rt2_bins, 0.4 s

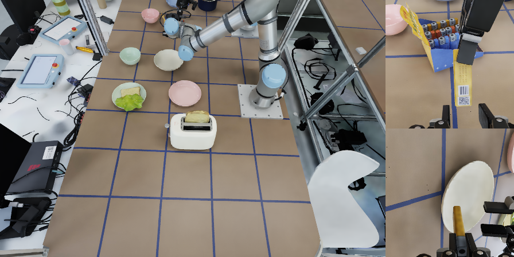R 537 -101 156, 26 64 -72, -4 75 65, 12. L 545 -22 141, 0 -71 -71, -100 0 0, 36. Camera 456 1138 999, -4 -49 -87, -100 -1 5

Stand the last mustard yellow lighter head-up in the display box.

0 125 110 129 111 124 133 254 128 134 130 138 129 128 148
